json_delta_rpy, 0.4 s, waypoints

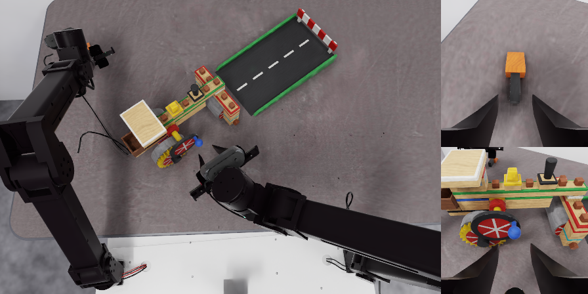R 254 50 142, 71 47 -52, 55 -84 0, 36. L 584 398 49, 65 28 -71, 40 -92 1, 39. Camera 76 32 765, 30 -1 -95, -5 -100 0

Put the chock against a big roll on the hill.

{"right": {"position": {"x": 0.0, "y": 0.1, "z": 0.2}, "rotation": {"roll": 0.1, "pitch": 0.0, "yaw": 0.0}, "grip": 0.39}, "left": {"position": {"x": 22.0, "y": 7.2, "z": -36.8}, "rotation": {"roll": 0.3, "pitch": 0.0, "yaw": -1.6}}}
